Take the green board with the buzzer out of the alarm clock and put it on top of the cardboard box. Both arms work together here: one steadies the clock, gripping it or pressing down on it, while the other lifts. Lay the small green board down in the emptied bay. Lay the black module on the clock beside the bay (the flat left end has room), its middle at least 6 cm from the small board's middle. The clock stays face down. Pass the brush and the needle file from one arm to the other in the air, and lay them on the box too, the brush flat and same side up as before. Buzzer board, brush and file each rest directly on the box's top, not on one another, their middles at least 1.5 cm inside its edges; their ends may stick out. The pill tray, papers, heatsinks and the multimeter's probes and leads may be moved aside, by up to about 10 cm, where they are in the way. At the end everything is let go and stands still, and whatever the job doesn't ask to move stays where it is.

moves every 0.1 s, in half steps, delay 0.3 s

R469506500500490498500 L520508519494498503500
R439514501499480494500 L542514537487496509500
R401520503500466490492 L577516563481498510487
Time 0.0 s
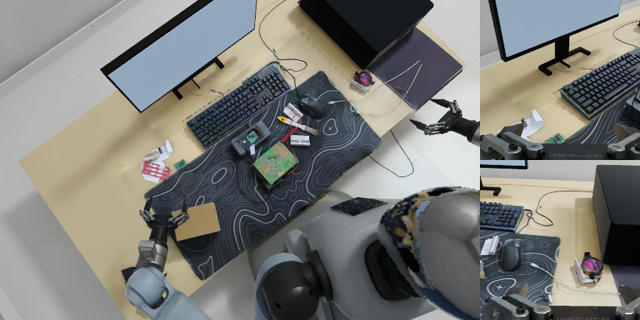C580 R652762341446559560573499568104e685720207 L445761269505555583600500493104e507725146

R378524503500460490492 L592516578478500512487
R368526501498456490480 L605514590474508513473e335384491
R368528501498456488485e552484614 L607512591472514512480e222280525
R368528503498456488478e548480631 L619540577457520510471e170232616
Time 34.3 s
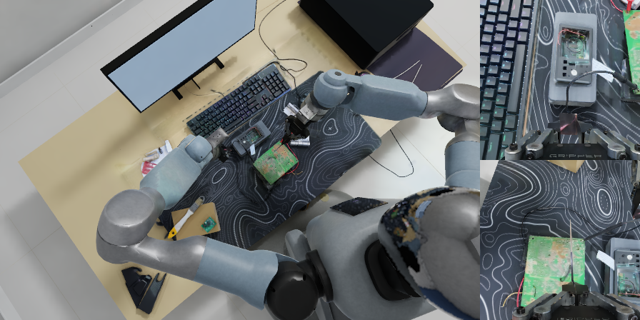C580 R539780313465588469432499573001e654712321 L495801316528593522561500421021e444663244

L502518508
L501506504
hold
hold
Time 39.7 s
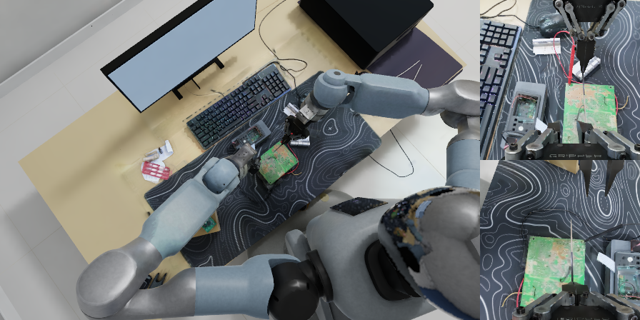C580 R539780313465588469432499573002e654709323 L519768302538585537569502427021e439658216

L504510499e503494518
hold
hold
hold
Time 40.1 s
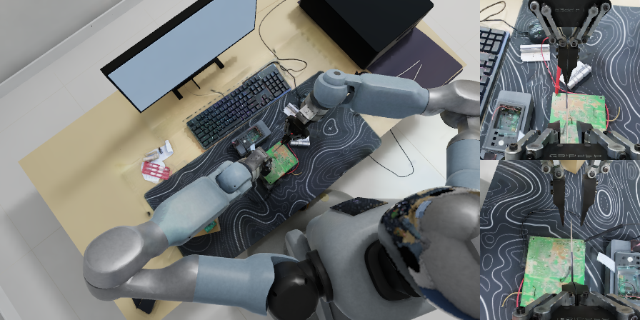C580 R539780313465588469432499573002e654709323 L527773302540584538569500427021e440659225

hold
L508516509
L518530517
L517532513
L512526510
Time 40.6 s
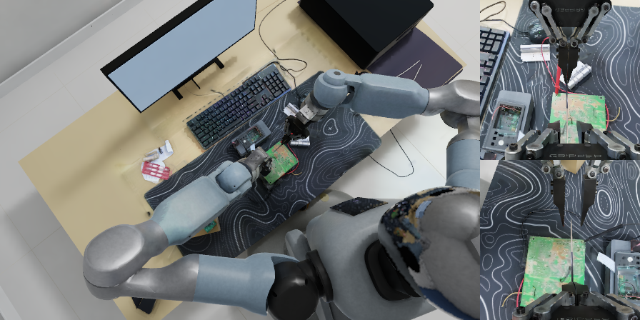C580 R539780313465588469432499573002e654709323 L527773302539584538569501428021e440659227

L505520505
L502514502
L500508500500500500480
L502504500500502500480
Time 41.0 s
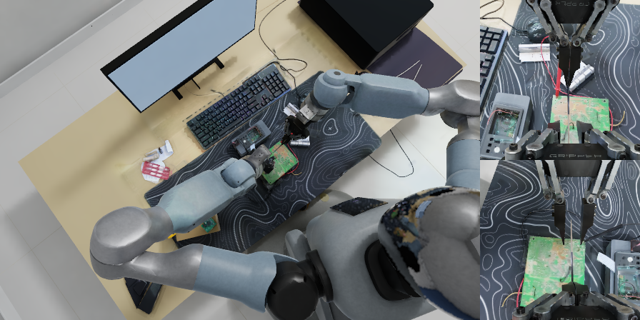C580 R539780313465588469432499573002e654709323 L530779305539584538569501428021e442660235

L502502500500502500488
hold
hold
hold
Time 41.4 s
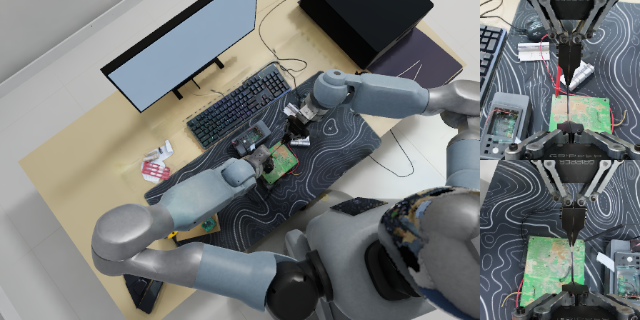C580 R539780313465588469432499573001e655709323 L530780305540584538569500427002e442661236

R500500500500500500523
R500500500500500500523
R500498500500500500518
R500498500500500500505
R515474515500500500512 L480500479
R530452531500500500511e526456509 L458500461
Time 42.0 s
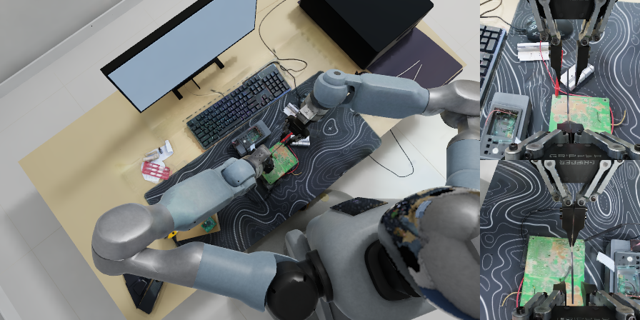C580 R539780313465588469432499573021e655709323 L530780305540584538568500427002e442661235

R545426554502500502525e540438509 L431498438500496500499
R558414558502500500519 L416494424
R546428550502502500521 L410492415498492498499
R530446539502500502511 L409486420500492498499
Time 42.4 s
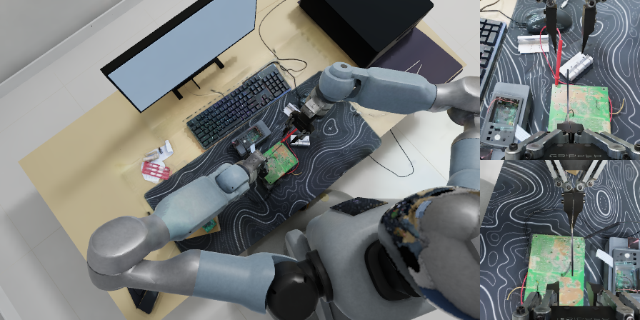C580 R543773316465588468431499573035e658704323 L524780300540584538568501427002e441662224

R516474517500500500506 L412480425502492498499
R504490511e507466507 L409476430503488495499e635636281
Re503466507 L392478427504486499499e620550349
R503502506 L389488419500488502499
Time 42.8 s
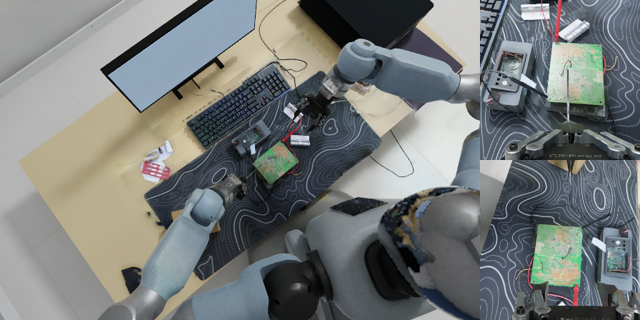C580 R552761325465588468431499572058e664696323 L506780282539585536568500427002e445675182

L399492418500490500499
L397496418500492502499
Re503474504 L396504416500492502499
Re503470506 L397510418498490500499
